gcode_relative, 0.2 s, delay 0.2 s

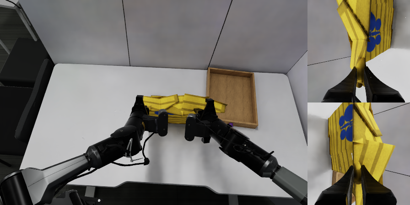R 317 -77 254, 70 31 -64, 67 3 75, 12. L 312 106 262, 75 -8 -65, -65 -2 -76, 12. Camera -50 50 960, 49 3 -87, 7 -100 0

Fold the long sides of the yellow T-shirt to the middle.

T1 G91 G1 X-16.5 Y-1.8 Z-13.4 A-0.2 B1.5 C0.4 S0.0
T2 G91 G1 X-16.6 Y-0.7 Z-14.1 A-0.1 B1.6 C0.0 S0.0
